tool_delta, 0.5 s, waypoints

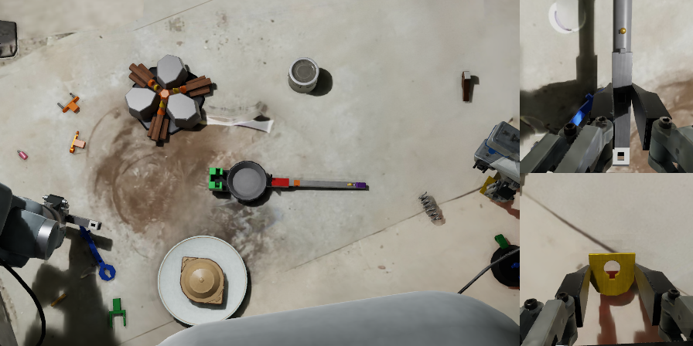R 458 1164 217, 1 100 0, 55 0 84, 39. L -373 1139 151, -8 98 20, 24 -17 95, 15. Camera 1204, 0 98 20, 100 0 0

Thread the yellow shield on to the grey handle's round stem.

R526488453492500468461 L447554507484495461485
